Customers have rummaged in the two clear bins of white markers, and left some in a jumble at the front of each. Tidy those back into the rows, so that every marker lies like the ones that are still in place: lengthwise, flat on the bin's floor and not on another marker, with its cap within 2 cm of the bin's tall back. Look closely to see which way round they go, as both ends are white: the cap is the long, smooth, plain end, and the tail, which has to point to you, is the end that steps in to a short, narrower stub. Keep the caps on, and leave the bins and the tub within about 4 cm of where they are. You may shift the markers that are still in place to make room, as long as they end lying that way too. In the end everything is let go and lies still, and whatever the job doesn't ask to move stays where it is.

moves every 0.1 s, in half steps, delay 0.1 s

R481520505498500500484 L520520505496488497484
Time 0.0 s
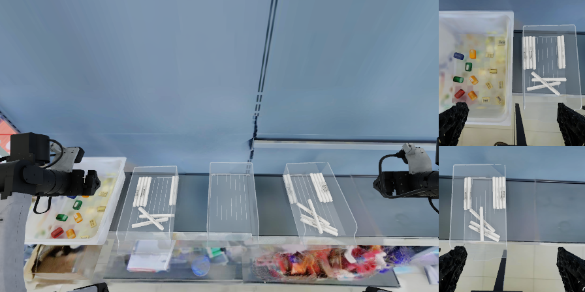C550 R616640329501588548600500498094 L397645336503590544600496501094

R462542513494498501484 L539540507495476493484
R449562517494498501475 L553558511493468491475
R451562521498502500483 L550560515499460492483
R462552523504506499491 L538544517505458495492
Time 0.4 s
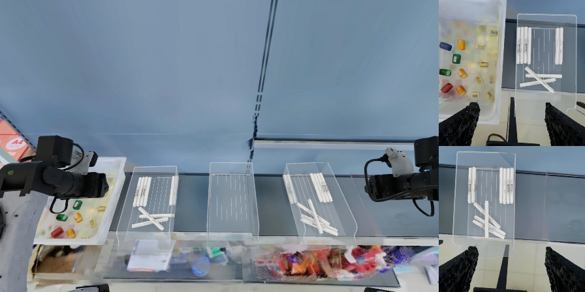C550 R608651330497592540600502503062 L406655337503593536599493508062

R466546524508508499483 L534544517509456495484
R468548526508508499483 L531546520511456495484
R468548524508506499492 L530548518509458495491
R468552526508506499489 L530550520509458495488
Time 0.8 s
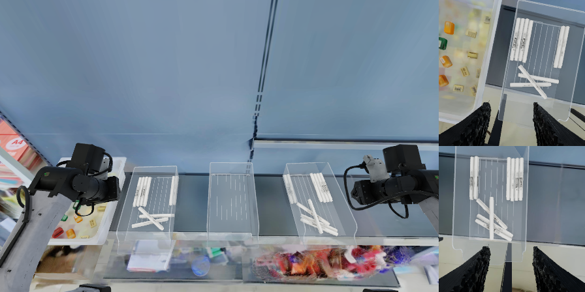C550 R601662332497593537600501504046 L413666338499594534597492524046

R468558526508506501489 L531554522509458495488
R470554524508506501494 L530560520507460495494
R470558526506506501500 L529568522506460497500
R472562528506506501500 L527572522506458497500
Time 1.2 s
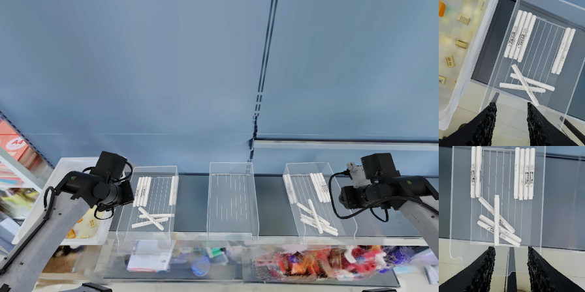C550 R597672333497593536600502505036 L418674339496594534593491536035

R472566526504506501500 L527568522506460497500
R474576525500504500500 L523570521506460497500
R474578527 L523574521506460497500
R476574525502504500500 L522572517506462497500
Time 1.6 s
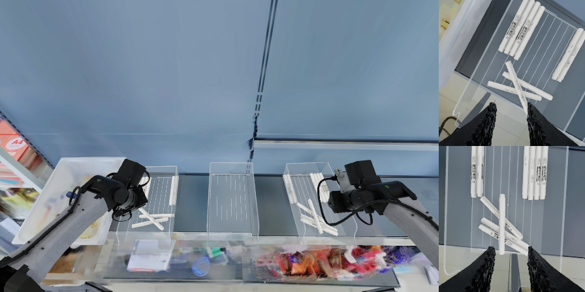C550 R592685335496594534600502505036 L423687341492594532585490552035

R479570523502504500500 L518572515506464499500
R483562524 L514562514506466499500
R485554520504504501500 L510554514506470499500
R488548516 L507546511506474499500
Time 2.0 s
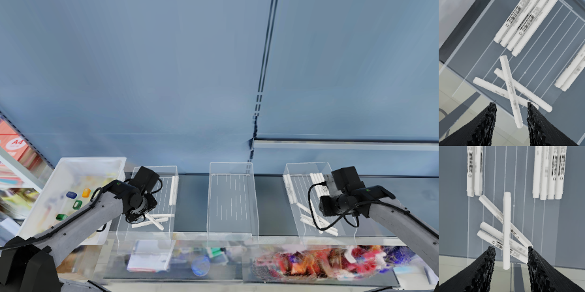C550 R589694337496594533600502505036 L426697342489595530577489563035

R490538515502502500500 L505538509506478501500
R492532513 L501534504504478503500
R495528509 L500530502502480502500
R495528505498502500500 L496528499501480504500
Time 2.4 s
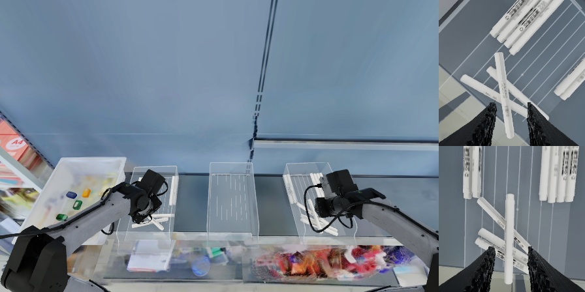C550 R587700339496594533600503505036 L428703343488594531571486569035

R496528501 L494526497501482504500
R494528501 L494526497499482504500
R494526499 L495526495499482504500
R494524499498502502500 L495522495499486506500
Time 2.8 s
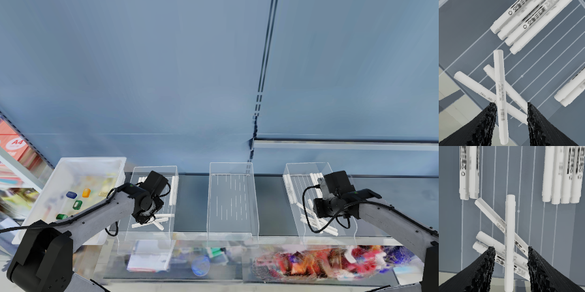C550 R587703339496595532600503505036 L428706344487594530565485575035

R496518499 L493516495499490506500
R496514499 L491510493499492506500
R496512497 L489508492499494506500
R497512495 L489508492499496508500
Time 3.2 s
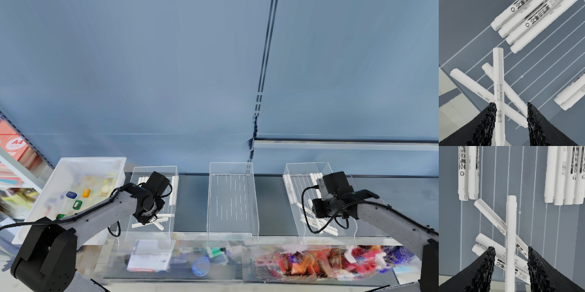C550 R587704340496594533600503505036 L429707344486594530562485577035

R499512496 L489508492499496508500
R499512496 L491508493497498506500
R499510496 L493506493
R499506496 L497504495
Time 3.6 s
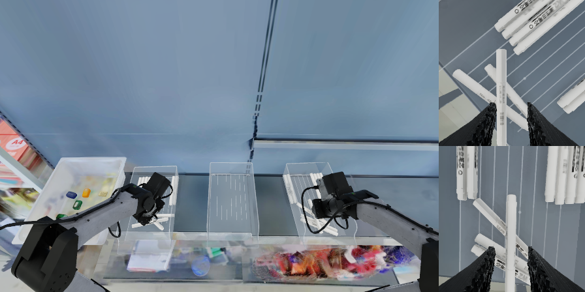C550 R587705339496595532600503505036 L428708344484594530561486578035

R498502498 L497502495
L498502498
hold
hold
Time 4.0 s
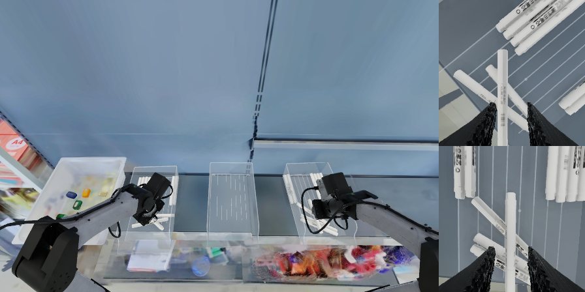C550 R587706339496595532600503504036 L428708344483594530561486578035

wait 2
R498510498496498497500 L499512496495500503500
R501520494492498497500 L497522494491500505500
R501526492490498497500 L495528491489500507500
R503524492490500497500 L497524492491500505500
R503518494492500497500 L497516494494500503500
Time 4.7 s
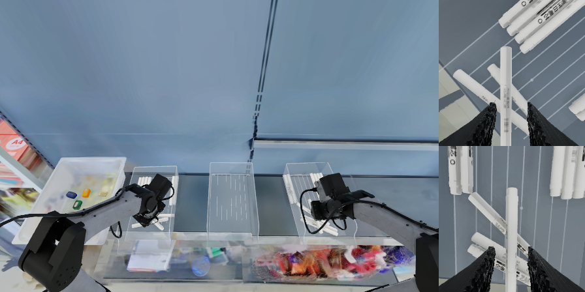C550 R587709338497596528600502504036 L427712343481595525561492578035

R503516494494500499500 L497514494495500503500
R501514496494500499500 L497516494494500503500
R503516496492500499500 L497518494494500503500
R503516494492500497500 L497518494494500503500
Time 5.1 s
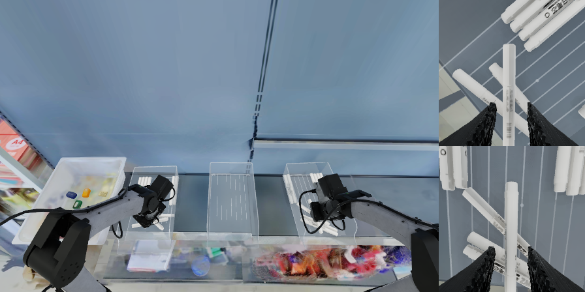C550 R587711338497597525600502504036 L427714342479595523562495579035

R503510496 L499512496
L498506498
hold
hold
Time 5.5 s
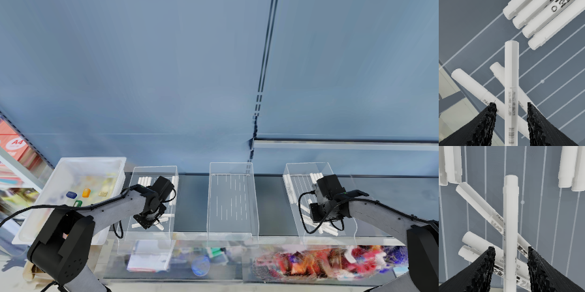C550 R587712337498597523600501504036 L426716341478595521562497579035

hold
R500500500498500500472 L500502500500500502472
R500500500498500500472 L500502500500500502472
R500498500500500500486 L500500500500500500488
hold
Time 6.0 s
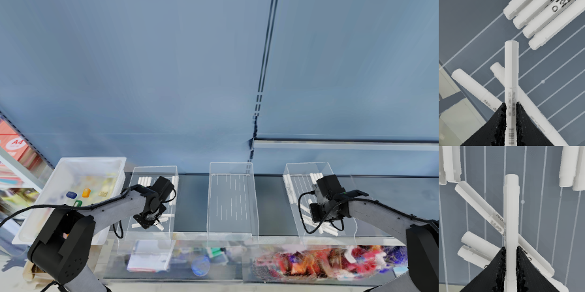C550 R587713337498597523600501504012 L426716341478595520562497579012

hold
hold
R499468510510500503490 L505472507509500495490
R498440518520500505490 L508444515519500491490
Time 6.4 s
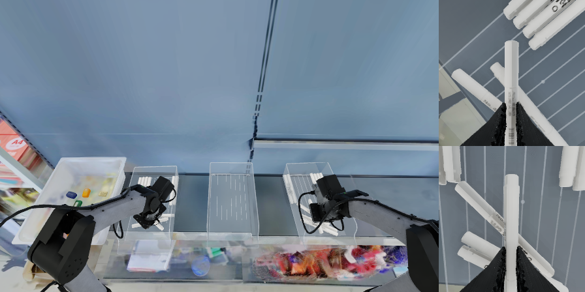C550 R587713337498597523600501504012 L426716341478595520562497579012

R500438516511488508504 L507438525517512490504
R504440515501476510500 L505436535513524492500
R509458505486464512500 L500452546507536495490
R514476490478456513490 L498460560503542496490
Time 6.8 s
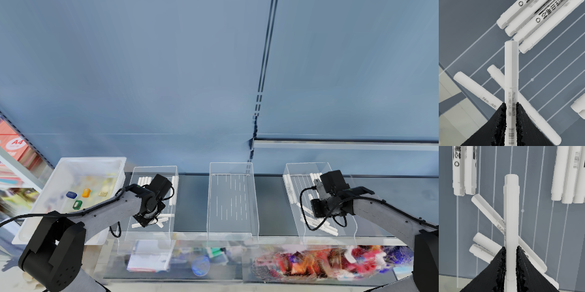C550 R588704341493596527599504511012 L427711343481595526568494573012

R507496479482424500490 L500460575505544495504
R498506471491394489504 L505466581505548495500
R493504477502372482500 L507478582505550495490
R494498485511364481500 L507486582505552495490
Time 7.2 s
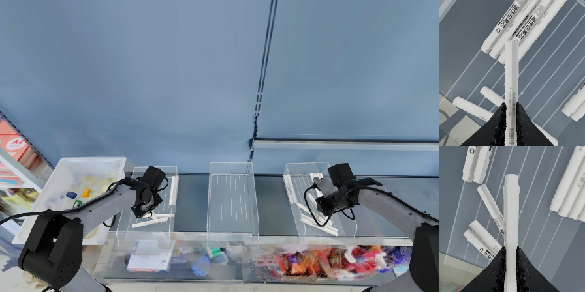C550 R590704339489598518591503541012 L425709350485595527579495562012

R495498491515358480490 L507486584507552495504
R495496493517356478490 L508486588509552493500
R495496495517354478504 L510488590511552493490
R497496494515362480500 L510488588513548494490
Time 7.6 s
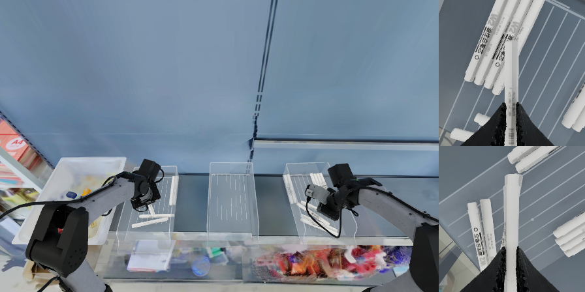C550 R593704338489598517547490588012 L424711358490596526590498543012

R497496495512392486500 L512484574513538494504
R495500493503422496490 L513484568515534494500
R495502491495446503490 L511484564515530492490
R495504489489462509504 L510486562515528492490
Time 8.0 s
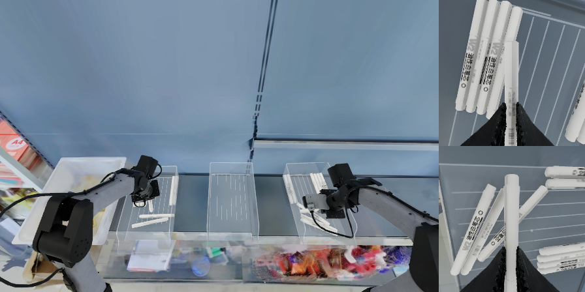C550 R594704340489598517498483599012 L424713364494596527596498528012

R496504485486472510500 L508484560515524492504
R494502483486478510500 L510480558515520492500
R492504483486476512490 L512478556515522492490
R492504483484472514490 L510480556517526492490
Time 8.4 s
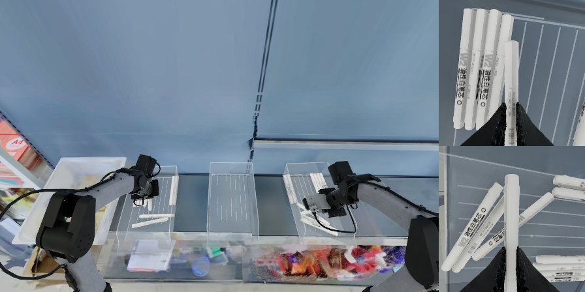C550 R594705340486598512485486598012 L423715367496596528598499518012

R493506481481470518504 L509484554517530492504
R493504481484476516500 L509482550515524492490
R493500477486484512500 L510482544515518492500
R493496477488490511490 L511480538513512492504
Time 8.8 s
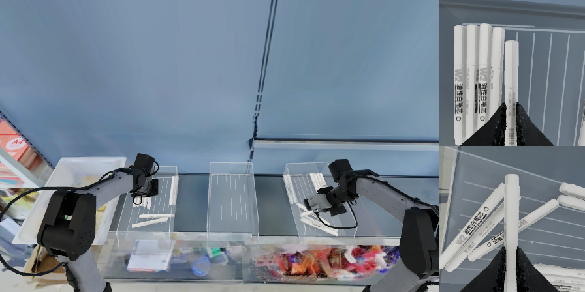C550 R595707341481598505475490596012 L423716369498596529600499508012

R495496481491494509490 L511478536513508492500
R494496483491496509504 L509478534511506491490
R496498483491496507500 L509478534511504491490
R498498486493498505500 L508480531511504491504
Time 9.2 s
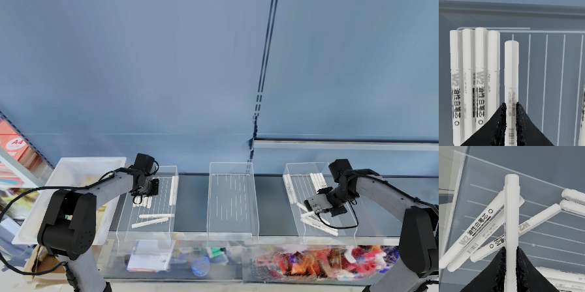C550 R594706340479598502472492596012 L424715371500595531600498505012

R497500490495498503490 L505482525509502493500
R499500494 L504490515506502497490
R499500496500500502504 L503494506
L502498502502500500504
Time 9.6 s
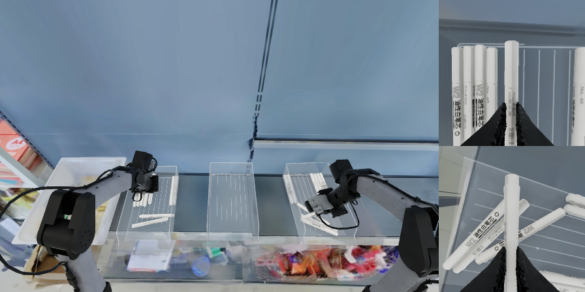C550 R594706339477597500472493596012 L425713374503594534600495504012

hold
R500500500500500500490 L500498498500500500490
R502500500
R503516494494502499504 L501512496496500501504
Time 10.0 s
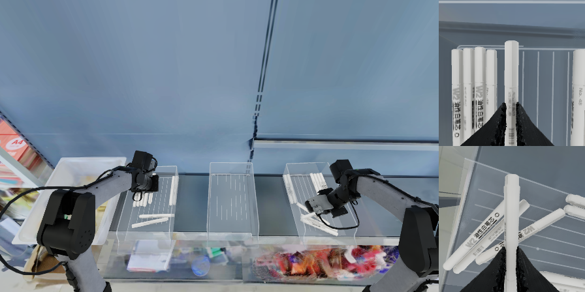C550 R594706339477597500472493596012 L425713374503594535600495504012

R506530489488502498500 L499524494492500503500
R506540485484502498500 L499532492490500503490
R506540483484502498490 L497536490490500503490
R504530486488500498490 L498526488492500503504
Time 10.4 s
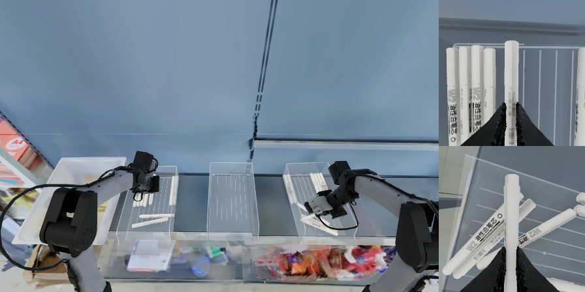C550 R594710338477597495472498596012 L425716374503594533600495504012

R504520488492500499504 L497518490494500503500
R503514490494500499500 L499514492494500501490
R503510492 L499512492
R501510492496500499490 L499512492496500501504
